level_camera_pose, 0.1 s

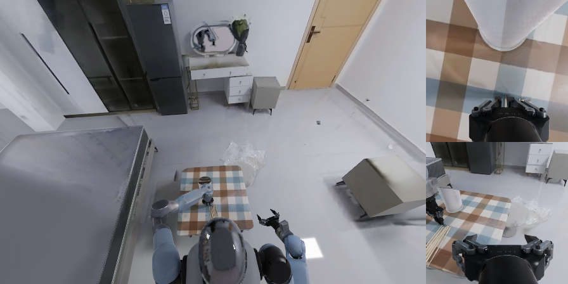R 320 1162 374, -27 58 77, 94 1 33, 103. L -75 1400 509, 0 100 0, 98 0 19, 14. Camera 1412, -2 75 66, 100 3 0
R580790344473558577594501533103 L481850377500600500598500519014

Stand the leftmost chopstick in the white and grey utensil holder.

L481850375500600500598500521007
